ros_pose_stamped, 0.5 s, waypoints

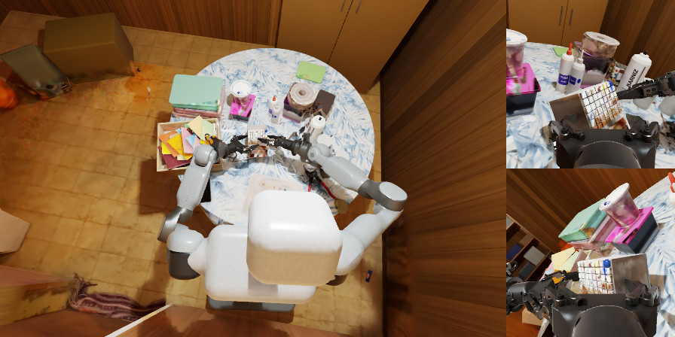R 590 -12 162, 42 83 -36, 53 -55 -65, 89. L 576 41 150, 54 -73 -42, -67 -67 30, 89. Camera -13 34 1338, 34 0 -94, 4 -100 2
right_pose: {position: {x: 0.5904, y: -0.0119, z: 0.1619}, orientation: {x: -0.813, y: -0.140, z: -0.334, w: 0.456}}
right_gripper: {position: 0.0894}
left_pose: {position: {x: 0.5755, y: 0.0414, z: 0.1496}, orientation: {x: 0.806, y: -0.247, z: 0.432, w: 0.319}}
left_gripper: {position: 0.0894}

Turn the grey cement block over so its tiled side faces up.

right_pose: {position: {x: 0.5986, y: -0.0021, z: 0.1662}, orientation: {x: -0.819, y: -0.114, z: -0.311, w: 0.469}}
left_pose: {position: {x: 0.5805, y: 0.0345, z: 0.1513}, orientation: {x: 0.814, y: -0.235, z: 0.407, w: 0.340}}
